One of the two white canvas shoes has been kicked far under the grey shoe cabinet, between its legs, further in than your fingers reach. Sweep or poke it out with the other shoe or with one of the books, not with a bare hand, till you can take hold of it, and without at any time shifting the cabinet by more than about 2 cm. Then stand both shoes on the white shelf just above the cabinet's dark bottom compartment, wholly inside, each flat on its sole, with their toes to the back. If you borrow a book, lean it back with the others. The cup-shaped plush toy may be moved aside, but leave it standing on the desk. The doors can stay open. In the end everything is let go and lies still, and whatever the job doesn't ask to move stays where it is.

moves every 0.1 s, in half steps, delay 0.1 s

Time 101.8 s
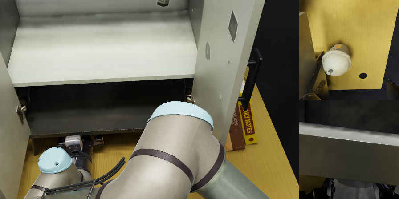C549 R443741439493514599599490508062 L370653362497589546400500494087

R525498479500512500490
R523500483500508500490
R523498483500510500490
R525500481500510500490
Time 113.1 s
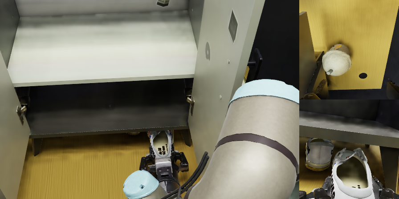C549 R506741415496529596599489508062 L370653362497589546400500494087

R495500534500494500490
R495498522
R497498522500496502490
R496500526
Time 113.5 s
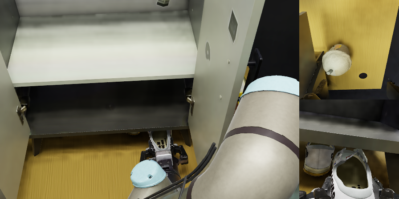C549 R506741420492529595599489511062 L370653362497589546400500494087

R495500534500494500490
R493500533
R495502534500494500490
R497500524
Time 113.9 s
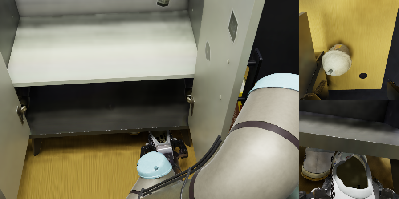C549 R505741426490529595598489514062 L370653362497589546400500494087

R494500499500494500490
R491500479500494500490
R486500470500490500490
R484500470500490500490
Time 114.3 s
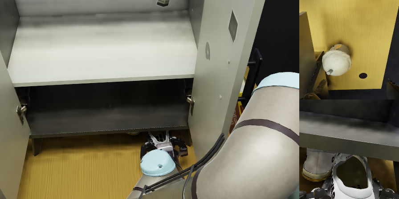C549 R504741425486529595598489517062 L370653362497589546400500494087

R487500476500492500490
R487498476500494500490
R487498474500494500490
R484498468500492500490
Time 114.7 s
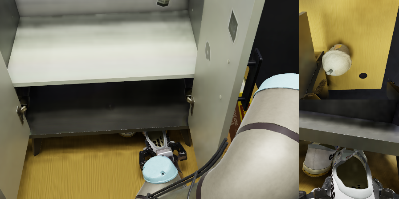C549 R502741420482529594597489522062 L370653362497589546400500494087

R486500468500490502490
R489500476500492502490
R492500501
R495498522500502500490
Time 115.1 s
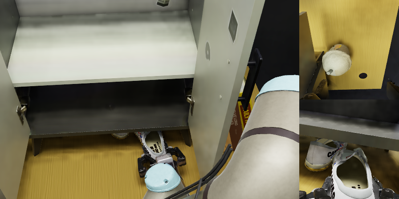C549 R501741415477529593596490527062 L370653362497589546400500494087

R497498534
R500500532500506500490
R500502532
R499502524
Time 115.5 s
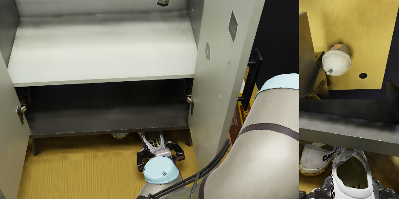C549 R500741421480529594597490524062 L370653362497589546400500494087

R498502526500502500490
R498500528500504500490
R499500534
R500500532500504498490
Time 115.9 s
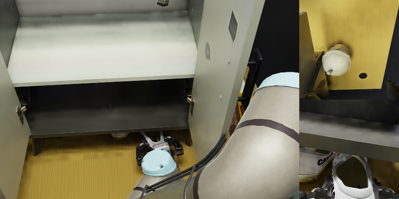C549 R500741426481529594597490523062 L370653362497589546400500494087

R500502532
R499502524500504500490
R496502501500496500490
R489500480500490500490
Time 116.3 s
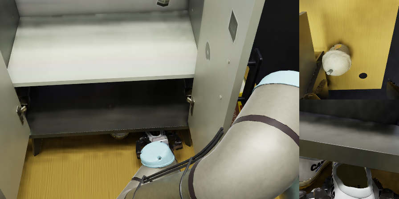C549 R500741431483529594597490521062 L370653362497589546400500494087

R484500470500484500490
R487498480500490500490
R489500480500490500490
R487500476500488500490
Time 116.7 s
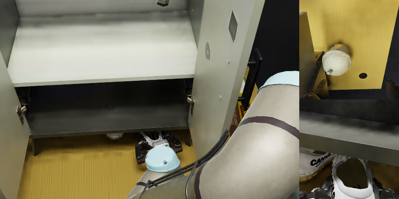C549 R498741426476529593595489528062 L370653362497589546400500494087

R484500468500484502490
R487498478500490500490
R494498503500500500490
R497498524500506500490
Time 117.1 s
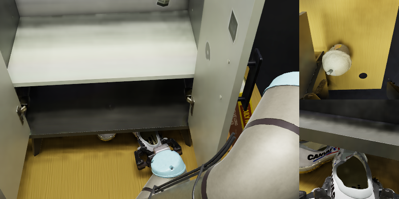C549 R497741423471529591594489534062 L370653362497589546400500494087

R499500534500508500490
R502500531500508500490
R504500531500508500490
R504500531500508500490
